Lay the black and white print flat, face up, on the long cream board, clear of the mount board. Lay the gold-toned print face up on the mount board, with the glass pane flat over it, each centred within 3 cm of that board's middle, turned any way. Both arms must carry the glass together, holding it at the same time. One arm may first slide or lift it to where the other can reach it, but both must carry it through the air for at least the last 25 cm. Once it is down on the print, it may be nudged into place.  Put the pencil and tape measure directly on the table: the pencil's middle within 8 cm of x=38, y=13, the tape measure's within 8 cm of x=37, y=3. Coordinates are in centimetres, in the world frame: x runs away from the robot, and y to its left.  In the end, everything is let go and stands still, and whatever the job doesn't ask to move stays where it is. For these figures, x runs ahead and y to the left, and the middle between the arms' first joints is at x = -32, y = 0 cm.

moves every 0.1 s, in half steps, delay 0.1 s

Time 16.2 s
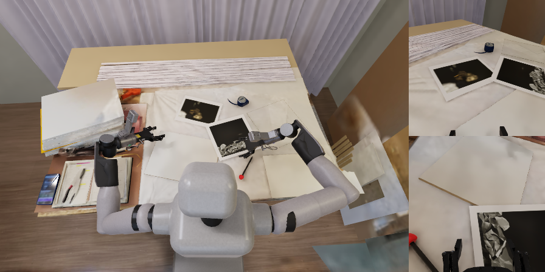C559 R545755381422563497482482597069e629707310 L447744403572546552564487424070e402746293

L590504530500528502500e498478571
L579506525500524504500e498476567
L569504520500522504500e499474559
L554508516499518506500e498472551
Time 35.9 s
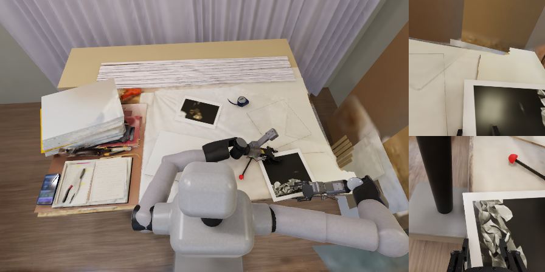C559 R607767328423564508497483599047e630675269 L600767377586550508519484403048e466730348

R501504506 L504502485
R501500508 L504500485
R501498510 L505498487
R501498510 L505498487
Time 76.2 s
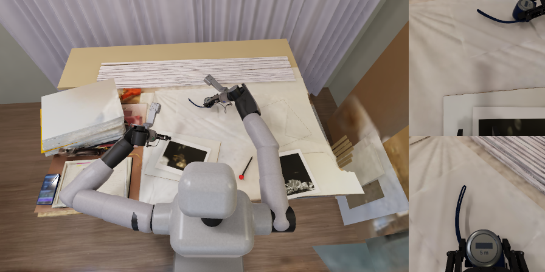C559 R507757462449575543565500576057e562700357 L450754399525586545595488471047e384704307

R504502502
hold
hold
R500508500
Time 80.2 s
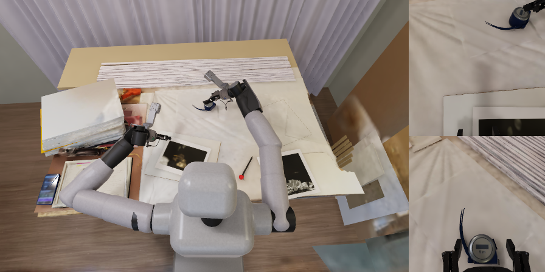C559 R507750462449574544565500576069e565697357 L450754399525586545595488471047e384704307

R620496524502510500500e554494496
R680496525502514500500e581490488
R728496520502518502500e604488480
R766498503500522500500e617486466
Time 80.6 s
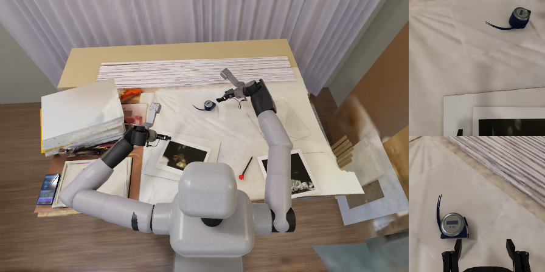C559 R533749466451573548570501571069e577695355 L450754399525586545595488471047e384704307

R783500477500524502500e625486453
R792504450500526504500e629486437
R791514422498526504500e622490425
R770516400497526506500e609494417
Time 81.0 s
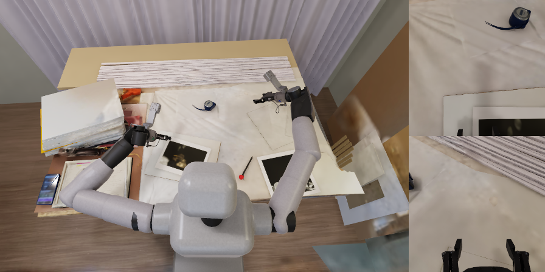C559 R587749460456571555580503559069e601693345 L450754399525586545595488471047e384704307

R742520383497526508500e596498412
R703522380497522508500e581498414
R662522386497518508500e562500424
R616518410499516506500e543500439
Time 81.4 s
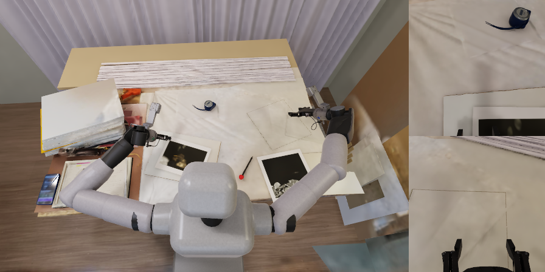C559 R632753438461570560588510546069e619693329 L450754399525586545595488471047e384704307

R570512441500510504500e527500459
R523504475e510500485
R502500496
hold
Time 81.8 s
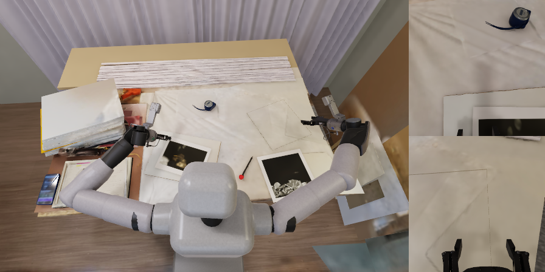C559 R644755428463569563591512540069e624693322 L450754399525586545595488471047e384704307

hold
hold
hold
R504508496500500500477
R507512489500500500477
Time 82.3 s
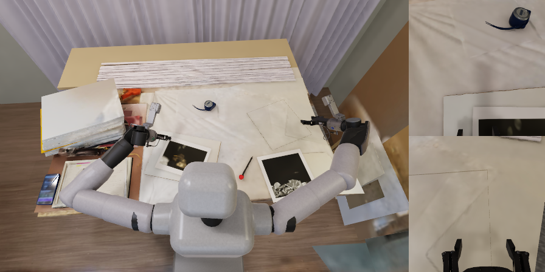C559 R644755428463568563591512541066e624693322 L450754399525586545595488471047e384704307

R511526487498500500485
R508538485
R507544489
R505540493
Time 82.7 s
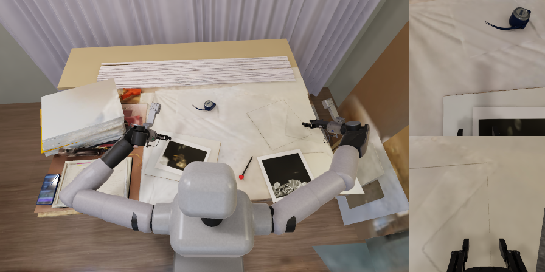C559 R645760426462569562590512541047e624695322 L450754399525586545595488471047e384704307

R504528496
R500522498
R500518500
R500514498
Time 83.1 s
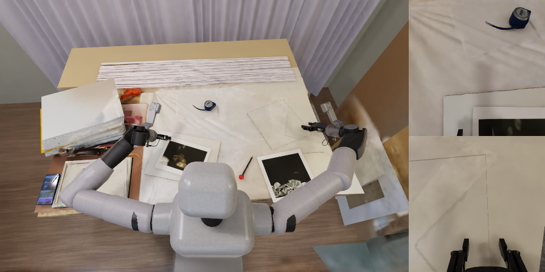C559 R646766425463569562591512541047e624698323 L450754399525586545595488471047e384704307

R496510498
R494508499
R492510497
R494508497
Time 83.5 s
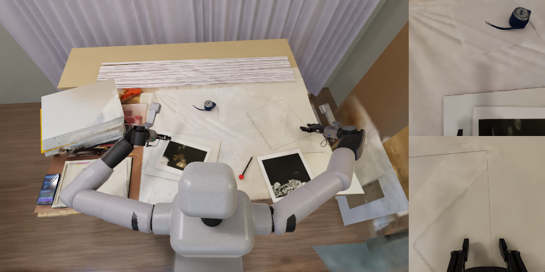C559 R645768425463569562591512541047e624698323 L450754399525586545595488471047e384704307

R494508497
R491510495
R489514493
R491514493
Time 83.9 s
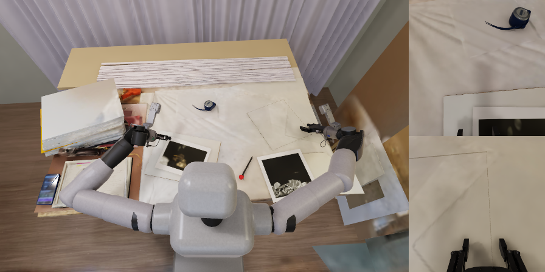C559 R645768425463568563591512540047e624698321 L450754399525586545595488471047e384704307

R491514493
R491514493
R491514493
R493514493
R493514493
R493514493
R493514493
R493514493
R493514493
R493514493
R493514493
R493514493
R493514493
R489510489
R484506488
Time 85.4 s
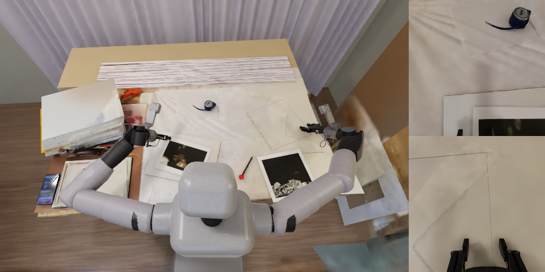C559 R645768425463568564591512540047e625697320 L450754399525586545595488471047e384704307

R478504482496500500500
R473506477498504500500
R466506472498508500500
R462504466496510502500
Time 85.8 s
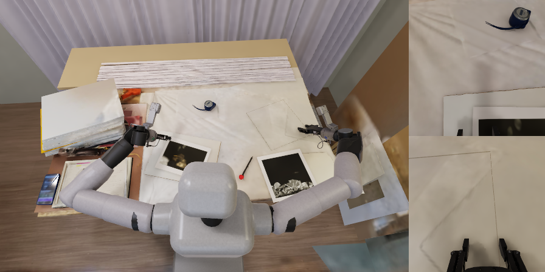C559 R641768423466568565592511538047e628695313 L450754399525586545595488471047e384704307

R458504465496510502500
R458506467498510502500
R456504469498510502500
R456506469498510502500
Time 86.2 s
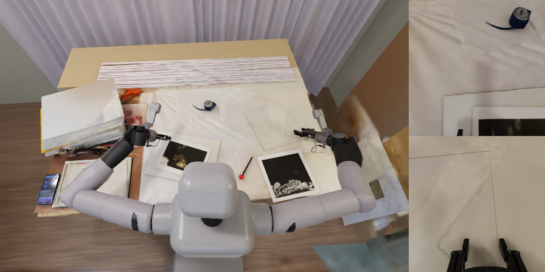C559 R635768418471568567595511529047e633694301 L450754399525586545595488471047e384704307

R454506471498510502500
R454506471498510502500
R452506471498510500500
R452506471496510500500
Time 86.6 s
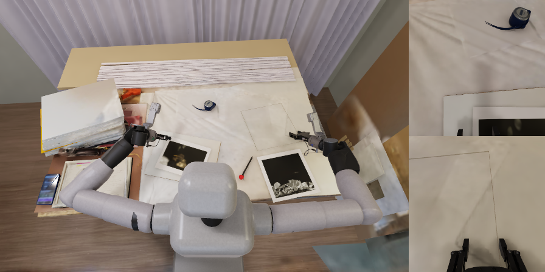C559 R627768413478568570597511520047e634695292 L450754399525586545595488471047e384704307

R453504473496508502500
R453504475498510502500
R455506477498510502500
R451506476498510502500
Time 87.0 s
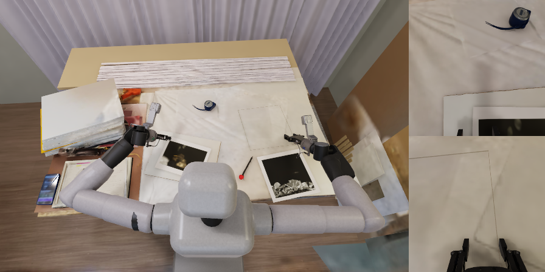C559 R620768409484568571599511512047e635697286 L450754399525586545595488471047e384704307

R453506477498510500500
R449506478498508502500
R451504480498510502500
R452506482498510500500
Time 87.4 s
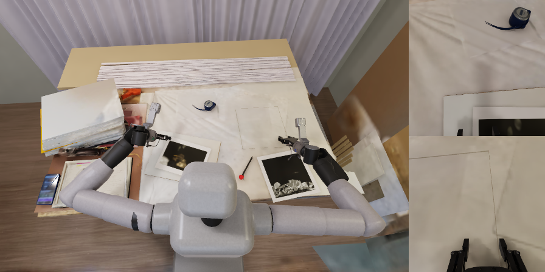C559 R612768406490568572599512503047e635698283 L450754399525586545595488471047e384704307

R450506484498510500500
R450506484498508502500
R450506484498508502500
R452506485498508500500
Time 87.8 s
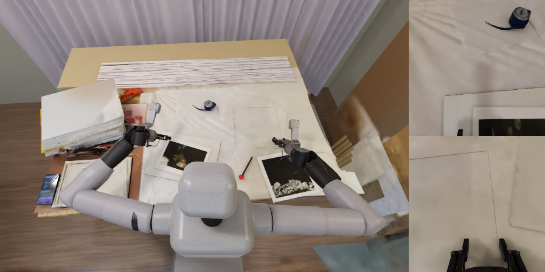C559 R604768404496568573599512494047e635698284 L450754399525586545595488471047e384704307

R460506489498504500500
R471506491498502500500
R493500493
R505496491
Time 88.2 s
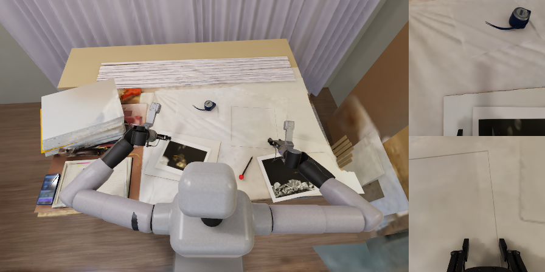C559 R599768403499568573599512490047e635697286 L450754399525586545595488471047e384704307

R513478494
R514462498
R510446503
R510444501
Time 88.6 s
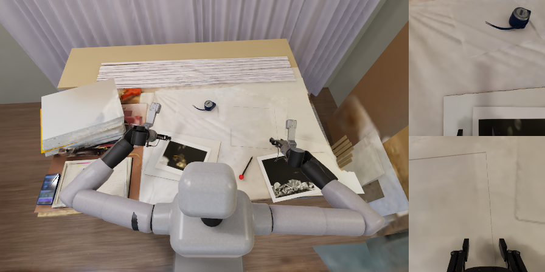C559 R600764401499570572599512490047e635698283 L450754399525586545595488471047e384704307

R508450503
R504458504
R500476502
R500488500
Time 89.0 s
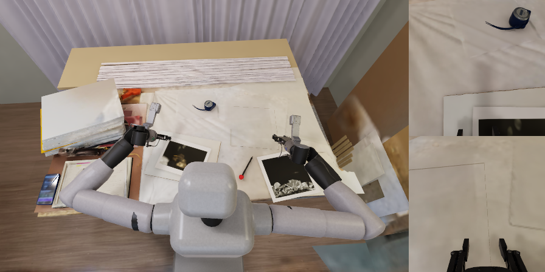C559 R602756401499569572599512490047e634699280 L450754399525586545595488471047e384704307

hold
hold
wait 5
L510500501e502502504
L539500506502504496500e509508521
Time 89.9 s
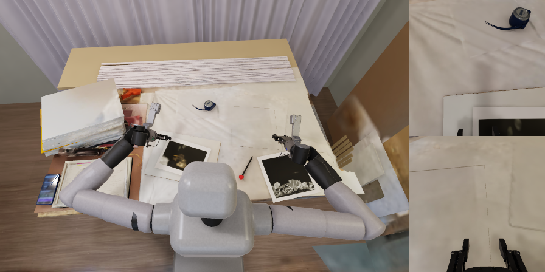C559 R602755401499569572599512490047e634699280 L450754399524586545595488471047e385704308

L584498508503510492500e517514542
L624496508505514489500e530518565
L659492501505518487500e542518584
L684488487505520487500e558514596
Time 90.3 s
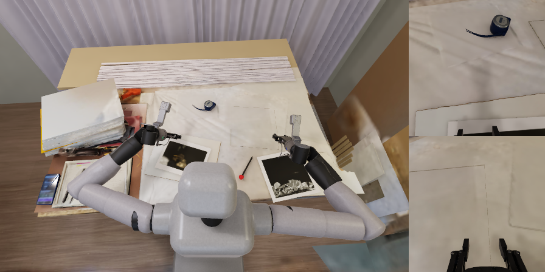C559 R602755401499569572599512490047e634699280 L467753401532583546592483466047e389707317

L698484469505522491500e573508604
L703484446505526493500e589500606
L701486424504528498500e601488603
L684492406504528504500e612478596
